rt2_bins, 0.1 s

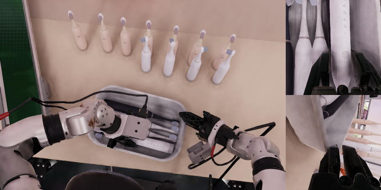R 288 -104 76, 36 86 -36, 13 34 93, 6. L 213 2 39, -13 -55 -82, -99 10 9, 24. Camera 71 -41 972, 27 5 -96, 18 -98 0

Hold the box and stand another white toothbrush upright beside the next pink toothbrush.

0 128 128 128 128 128 128 230 128 128 128 128 128 128 255
